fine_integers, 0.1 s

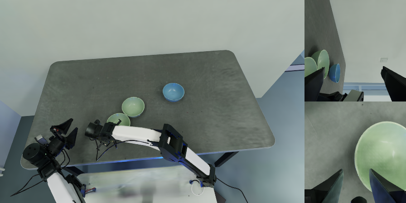R 248 153 86, 45 13 -88, 69 -68 25, 34. L 242 290 221, 87 -48 -8, 6 -6 100, 77. Camera -132 -39 948, 54 -4 -84, -8 -100 -1
24779,15299,8618,27227,12271,7414,3353,24197,29029,22052,14875,8603,8242,7680

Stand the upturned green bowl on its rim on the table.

26170,15811,6008,27300,12258,7361,3245,24196,29024,22057,14861,8621,8224,7628
